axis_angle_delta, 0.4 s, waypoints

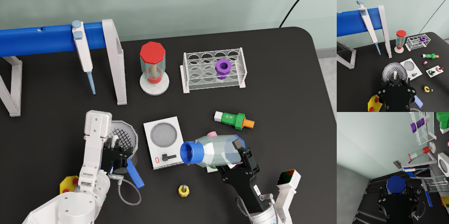R 424 -170 200, 87 37 34, 9 54 -84, 58. L 482 70 148, 74 -20 -64, -26 -97 0, 11. Camera 179 -19 1007, 39 -4 -92, -11 -99 0

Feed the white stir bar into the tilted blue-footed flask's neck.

right position: 0.0 0.0 0.0; rotation: -0.20 0.96 0.19 0.1; gripper: 4.5
left position: -2.0 -2.5 6.8; rotation: 0.32 -0.03 -0.95 25.1; gripper: 0.0
